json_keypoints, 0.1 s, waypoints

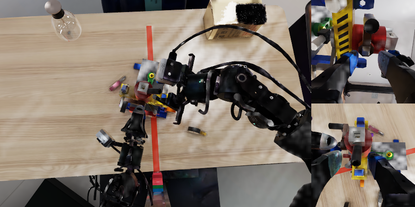R 307 -15 229, 19 71 -67, 96 -29 -3, 35. L 271 31 171, 97 -23 -1, 2 5 100, 29. Camera 154 1 750, 22 -2 -98, -5 -100 1
{"right": {"points": [283.7, -100.4, 309.5, 280.3, -6.8, 229.6, 333.2, -22.9, 227.6]}, "left": {"points": [154.1, 58.9, 171.7, 271.3, 32.2, 195.1, 270.4, 29.9, 146.4]}}

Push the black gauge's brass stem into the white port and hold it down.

{"right": {"points": [271.3, -120.1, 328.6, 271.5, -32.2, 243.1, 318.9, -46.9, 242.5]}, "left": {"points": [134.8, 64.0, 170.2, 252.1, 37.1, 192.8, 250.9, 35.0, 144.5]}}
